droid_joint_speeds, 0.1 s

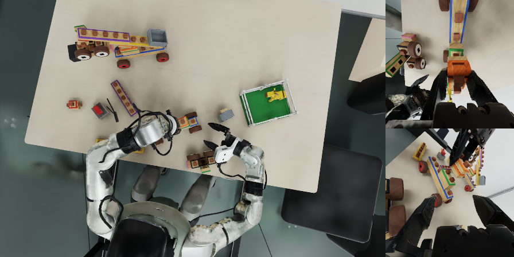R joints -42 -53 28 27 27 -39 64, 320 -97 134, 22 92 -33, 78 3 62, 71. L joints -116 33 -83 28 90 -82 20, 320 20 148, 14 -22 -97, 82 57 -1, 31. Camera 268 -50 935, 7 1 -100, 25 -97 0

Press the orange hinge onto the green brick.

[0.00, 0.00, 0.00, 0.00, 0.00, 0.00, 0.00, 0.12, 0.04, -0.07, -0.02, -0.03, 0.04, 0.07, 0.07, 1.00]
